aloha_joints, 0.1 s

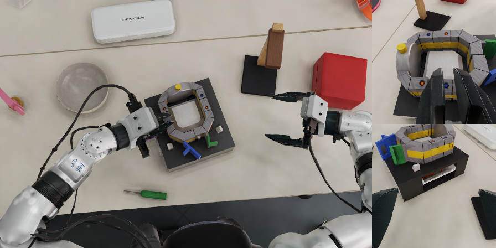R joints -54 -81 78 27 87 -30 70, 288 -191 113, 31 90 -31, 94 -34 -3, 82. L joints -70 72 -70 -11 -66 6 -23, 305 36 125, 30 -85 -44, -95 -30 -9, 11. Camera 93 22 938, 24 -3 -97, -12 -99 0
[-1.216, 1.265, -1.227, -0.192, -1.144, 0.105, -0.402, 0.14, -0.939, -1.421, 1.359, 0.468, 1.524, -0.519, 1.225, 1.00]

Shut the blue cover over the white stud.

[-1.286, 1.220, -1.246, -0.091, -0.829, -0.066, -0.613, 0.16, -0.918, -1.385, 1.349, 0.614, 1.570, -0.552, 1.325, 1.00]
